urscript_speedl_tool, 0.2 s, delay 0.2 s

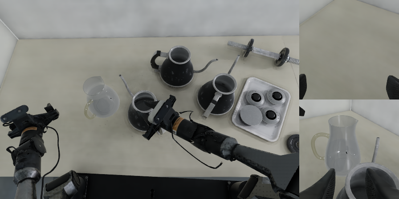R -41 652 249, -77 34 53, 56 -2 83, 37. L -435 689 249, -39 57 72, 88 0 48, 98. Camera 869, -3 92 40, 100 3 0

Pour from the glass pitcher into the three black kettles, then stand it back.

speedl(in_tool([0.021, -0.061, 0.073, 0.07, 0.00, -0.04]), a=5) # right
rq_move(162) # right
speedl(in_tool([0.000, 0.000, 0.000, 0.00, 0.00, 0.00]), a=5) # left
rq_move(2) # left
